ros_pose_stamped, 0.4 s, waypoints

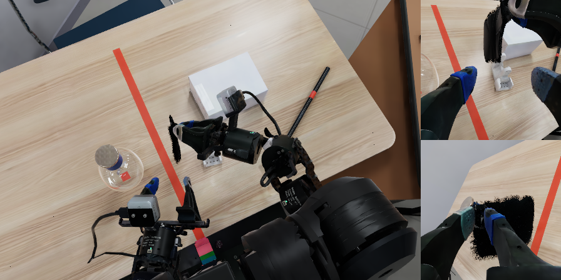R 278 -49 205, 69 69 -22, 37 -59 -71, 9. L 196 4 184, 81 -52 -28, -44 -85 29, 56. Camera 43 -4 872, 27 -13 -95, -43 -90 0
right_pose: {position: {x: 0.2779, y: -0.0489, z: 0.2047}, orientation: {x: -0.780, y: 0.012, z: -0.433, w: 0.451}}
right_gripper: {position: 0.0091}
left_pose: {position: {x: 0.1965, y: 0.0042, z: 0.1843}, orientation: {x: 0.793, y: -0.103, z: 0.544, w: 0.255}}
left_gripper: {position: 0.0562}

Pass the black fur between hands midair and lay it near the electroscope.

right_pose: {position: {x: 0.2783, y: -0.0496, z: 0.2043}, orientation: {x: -0.784, y: 0.009, z: -0.430, w: 0.448}}
right_gripper: {position: 0.0000}
left_pose: {position: {x: 0.2099, y: -0.0043, z: 0.1764}, orientation: {x: 0.792, y: -0.104, z: 0.545, w: 0.255}}
